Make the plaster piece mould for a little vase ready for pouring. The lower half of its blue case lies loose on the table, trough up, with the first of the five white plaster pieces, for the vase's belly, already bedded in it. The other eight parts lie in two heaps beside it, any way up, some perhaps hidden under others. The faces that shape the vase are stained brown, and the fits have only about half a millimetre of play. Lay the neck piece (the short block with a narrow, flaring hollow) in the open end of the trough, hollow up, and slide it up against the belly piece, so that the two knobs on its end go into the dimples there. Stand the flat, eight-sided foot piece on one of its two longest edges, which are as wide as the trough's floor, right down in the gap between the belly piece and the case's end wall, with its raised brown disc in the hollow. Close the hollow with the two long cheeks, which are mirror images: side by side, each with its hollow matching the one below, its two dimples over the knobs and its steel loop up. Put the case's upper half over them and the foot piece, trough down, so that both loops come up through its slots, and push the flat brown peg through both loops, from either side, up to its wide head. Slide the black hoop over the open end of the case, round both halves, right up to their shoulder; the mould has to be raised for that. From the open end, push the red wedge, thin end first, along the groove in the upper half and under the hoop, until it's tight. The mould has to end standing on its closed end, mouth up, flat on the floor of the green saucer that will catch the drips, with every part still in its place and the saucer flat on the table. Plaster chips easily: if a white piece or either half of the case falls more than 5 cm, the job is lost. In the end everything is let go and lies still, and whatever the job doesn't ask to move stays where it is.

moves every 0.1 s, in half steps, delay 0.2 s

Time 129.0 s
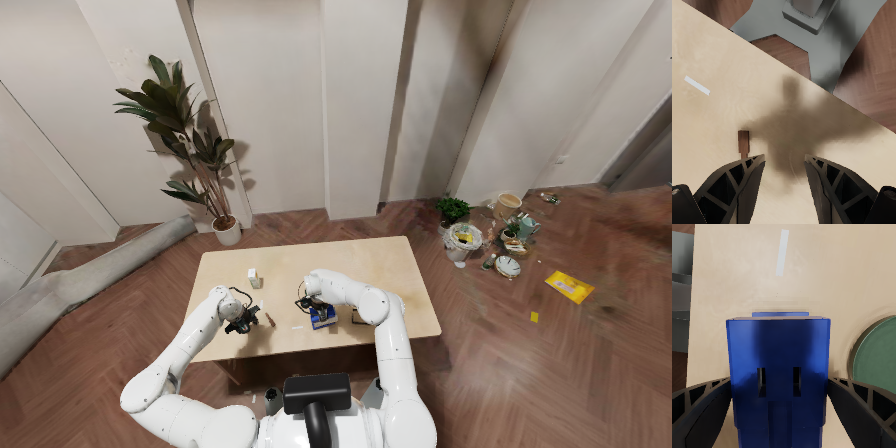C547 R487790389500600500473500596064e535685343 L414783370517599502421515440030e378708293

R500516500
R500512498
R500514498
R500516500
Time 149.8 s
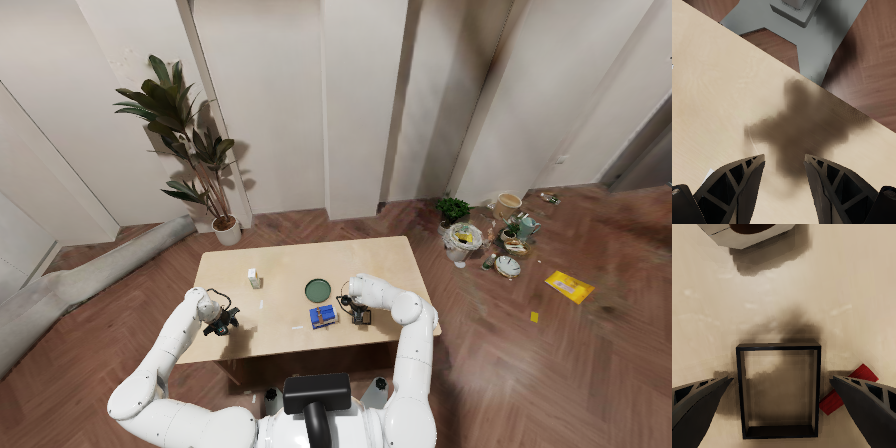C547 R530807393500600500510500600079e561693341 L394783368517599502421515440030e375703289

R498512500
R498514500
R498514498
R498508498
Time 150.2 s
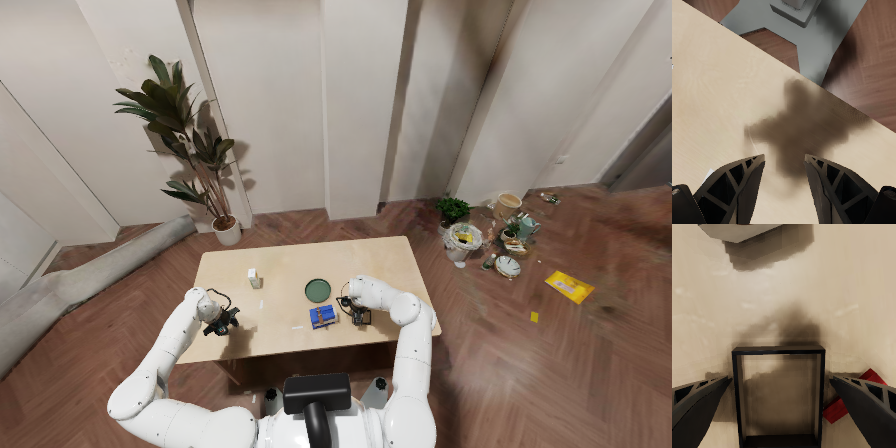C547 R530810393500600500510500600079e560694341 L394783368517599502421515440030e375703289

hold
hold
hold
R498500502500500500460
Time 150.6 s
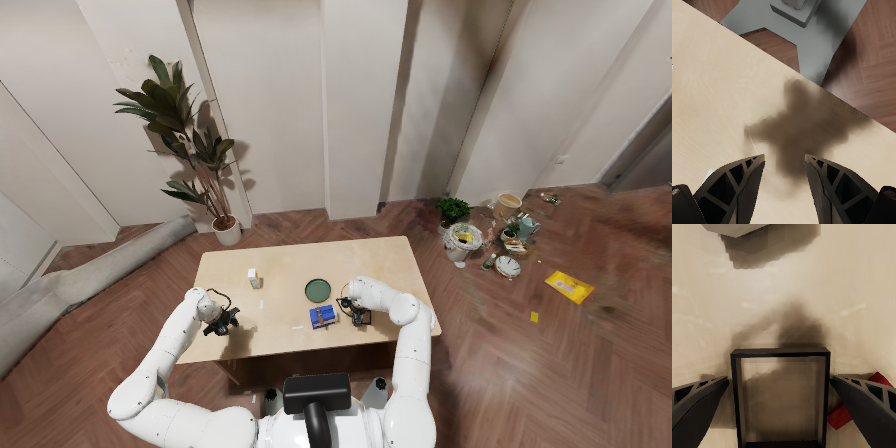C547 R530811393500600500510500600079e560695341 L394783368517599502421515440030e375703289

R498500502500500500460
R500500500500500500460
R500500498498500500460
R500500498498500500460
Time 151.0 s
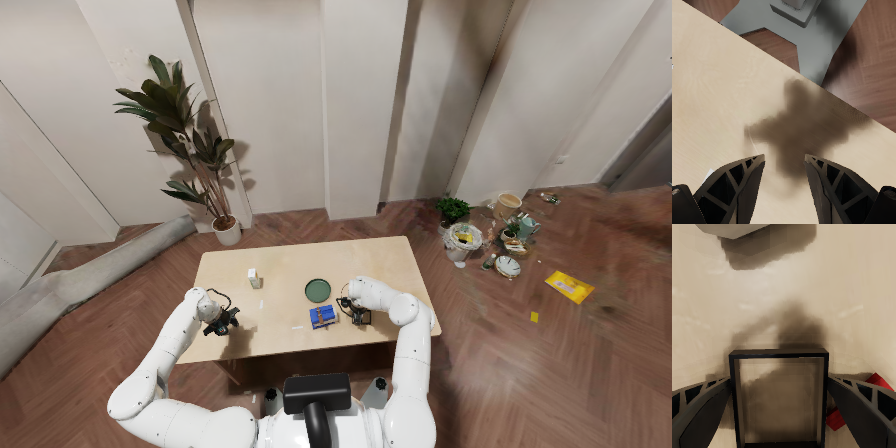C547 R529811393500600500510500600068e559695342 L394783368517599502421515440030e375703289

hold
hold
hold
hold
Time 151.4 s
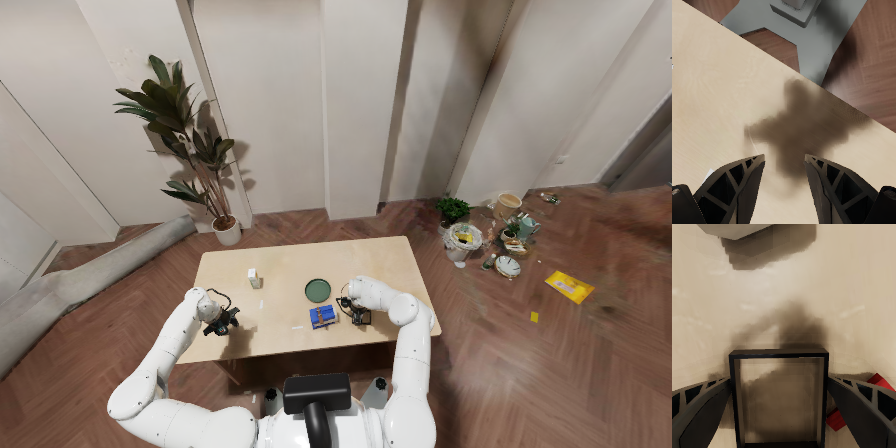C547 R529811393499600500510500600068e560694341 L394783368517599502421515440030e375703289

R506484498500494500490
R510468497500488500490
R520474495502476500490
R529488492502466500490
R533498486500464500490
R533498488500464500490
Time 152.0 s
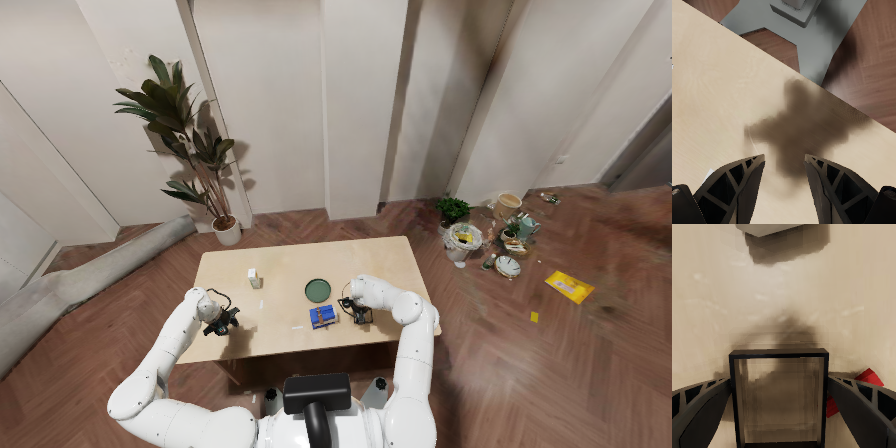C547 R532807391499600500493500600068e562691341 L394783368517599502421515440030e375703289

R533498488500464500490
R533498488500466498490
R533498488500466498490
R531498488500464500490e527492490
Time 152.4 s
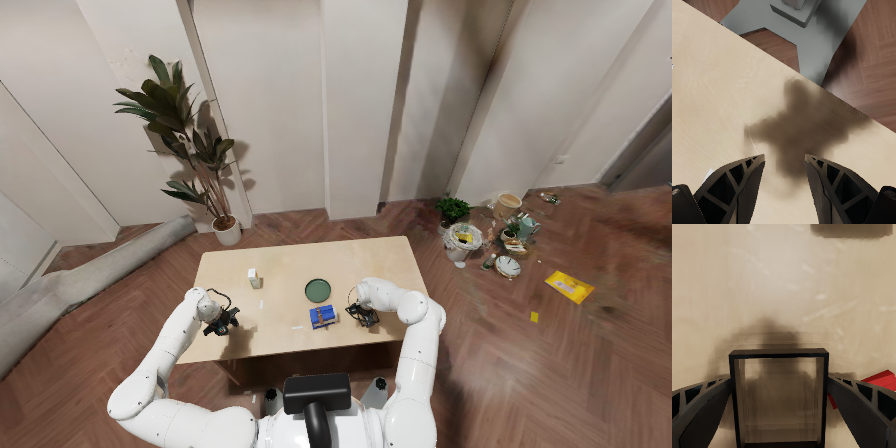C547 R539807388499600500464500593068e566688339 L394783368517599502421515440030e375703289

R533498490500464500490e529494488
R529498488500466502490
R518498493502480500490
R518498493500482500490
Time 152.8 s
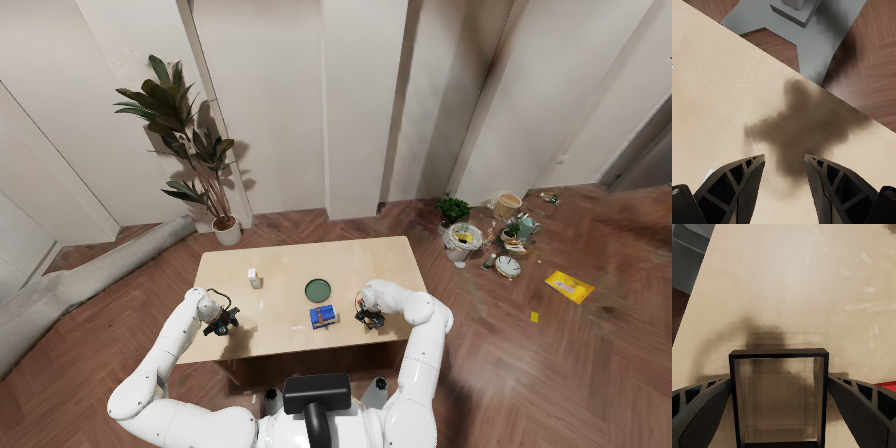C547 R544807386499600499443500582068e569686337 L394783368517599502421515440031e375703289

R516498493500478500490
R520498493502480500490
R512498497500488500490
R512498497500488500490
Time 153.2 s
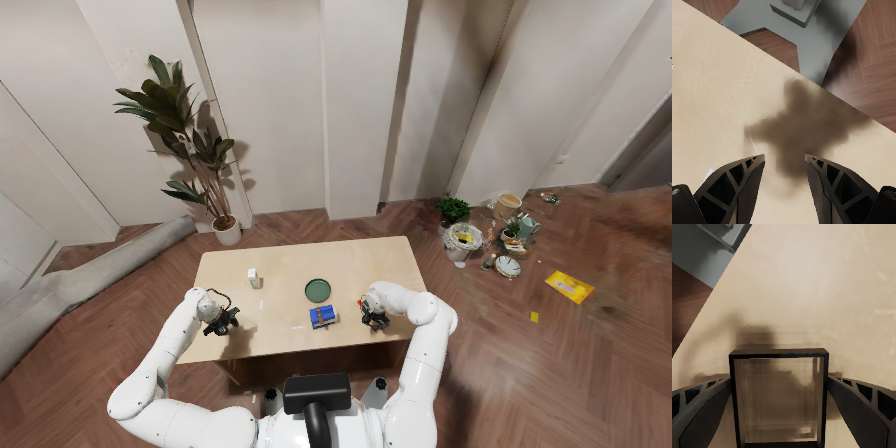C547 R548807385499600500432500573068e571685336 L394783368517599502421515440031e375703289

R512498499502484500490
R514500495500484500490
R514500495500484500490
R512498497500488500490
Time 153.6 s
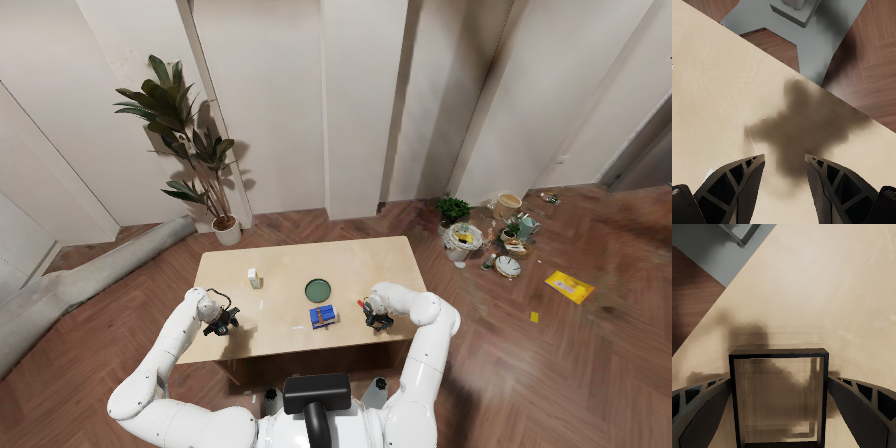C547 R550807384499600499425500566068e573684336 L394783368517599502421515440031e375703289

R506498498
hold
hold
hold
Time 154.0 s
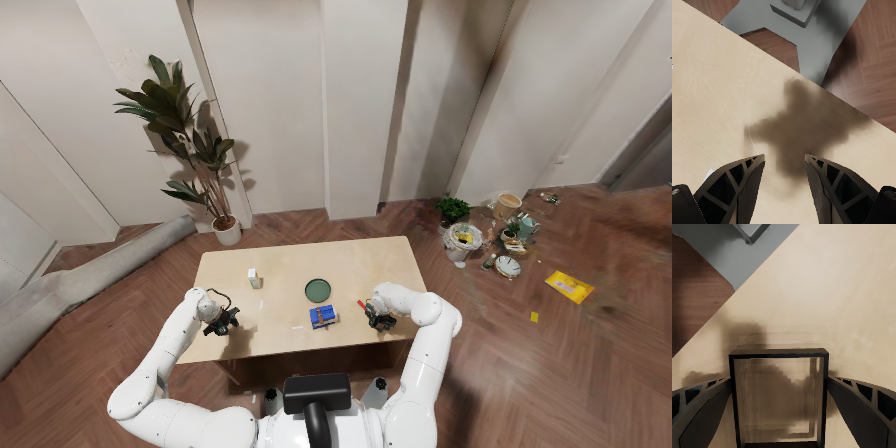C547 R551807383499600499422500562068e573684335 L394783368517599502421515440031e375703289

R500504502502500498490
R500510502
R500512498
R502512500
R502512502
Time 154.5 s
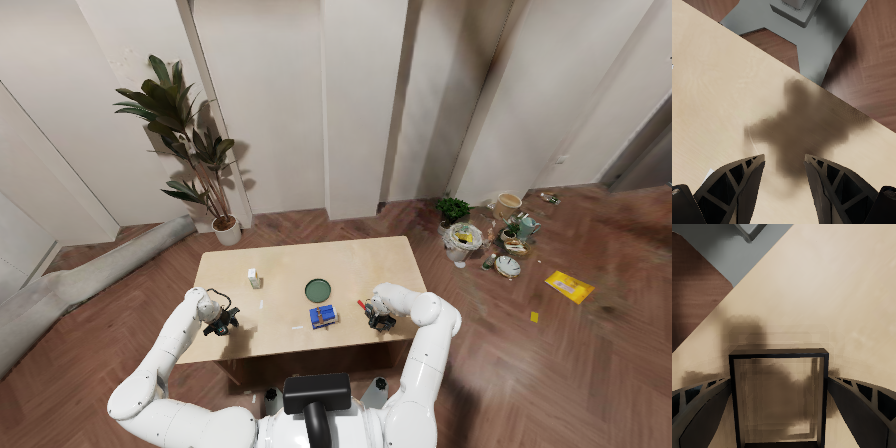C547 R551809383500600500422500562068e573684336 L394783368517599502421515440031e375703289

R500512500
R500510500
R500506502
hold
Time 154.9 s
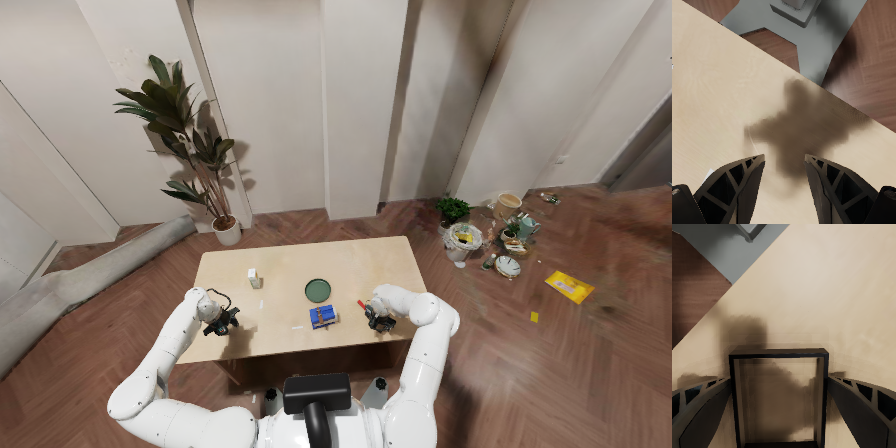C547 R552811384500600500422500562068e572686336 L394783368517599502421515440031e375703289

hold
hold
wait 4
R498502498502500500514 L528504508500488492540
R498502498502500500512 L553506513499476484540
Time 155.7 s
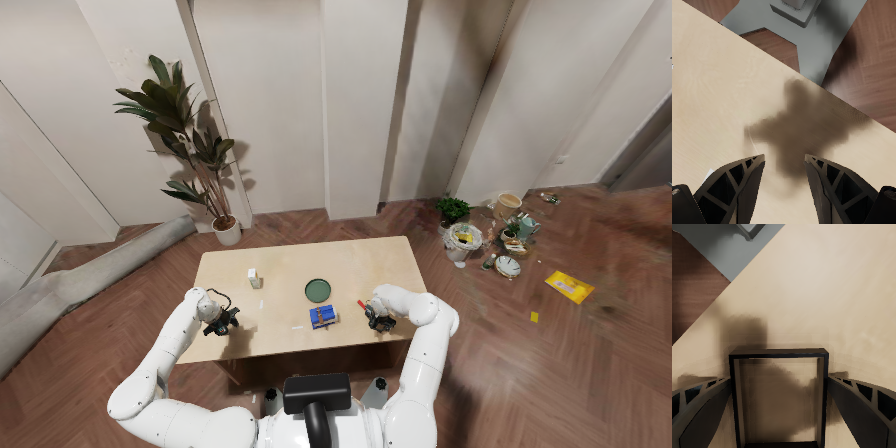C547 R552811384500600500422500562068e572686336 L394783368517599502421515440031e375703289

R498478498500500500510 L571510514497474478535
R500452500 L573510514497474478516
R498460504 L546506509499484486506
R498472502515500491500 L548506509499484486500
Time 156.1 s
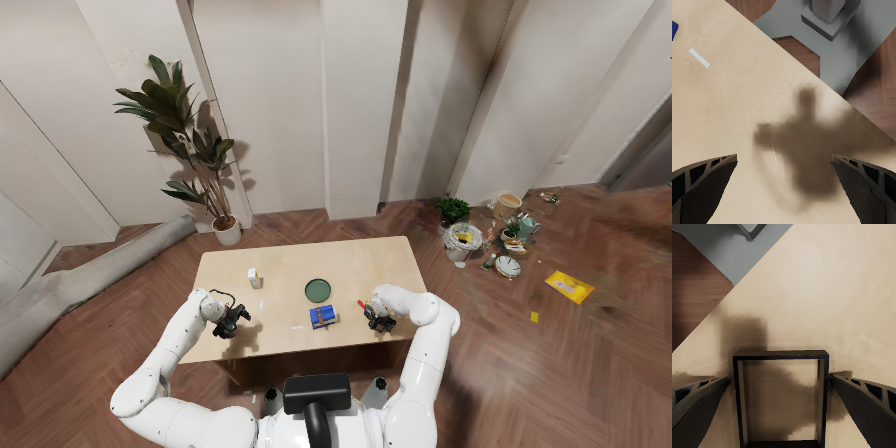C547 R551806384500600500421500562079e573683335 L407784371530595506438525426079e376704290

R498478494523500481500 L561508514497476480500
R493482490515498489500 L548508507497484486500
R492492494515498489500 L546508507495484486500
R496498498523500481500 L563506514493476478500
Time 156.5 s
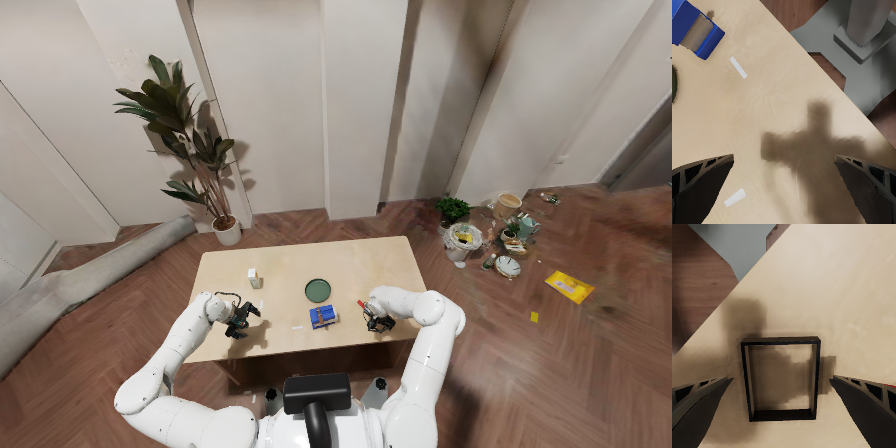C547 R552802383510599512422500562079e572678334 L416785374539591510452529418079e377706292

R490500491515498487500 L548506509495486484500
R491500489515498487500 L544508507495486486500
R496500496523500481500 L559506514493476480500
R491504489515498489500e488508507 L546508507495484486500
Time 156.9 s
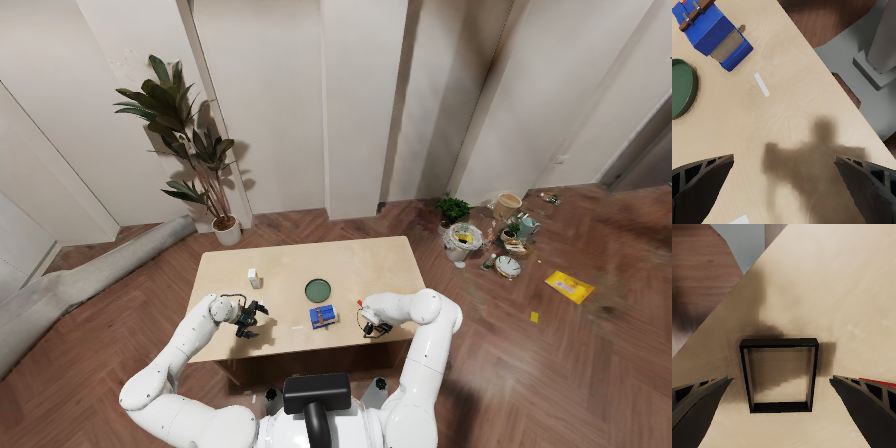C547 R551802384521594527423500563079e570677335 L427786376550586513468532411079e378708294

R493506488515496487500e485514509 L548508507493486484500
R496504492523500481500 L563506514489480477500
R489508485513498489500 L546508509493486484500e510526507
R489508487513496489500 L544508509493486484500e510528505
